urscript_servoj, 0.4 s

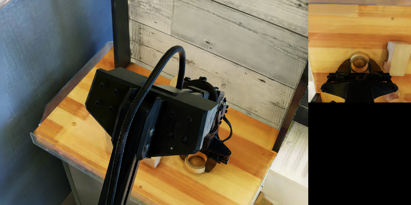R joints 7 37 11 2 42 3, 348 43 13, -2 0 -100, -5 100 1, 40. Camera -15 -104 681, 50 33 -80, 55 -84 0
servoj([0.1225, 0.6427, 0.1916, 0.0319, 0.7357, 0.0457])
rq_move(73)

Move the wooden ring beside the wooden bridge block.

servoj([0.1101, 0.6551, 0.1819, 0.0304, 0.7205, 0.0576])
rq_move(0)
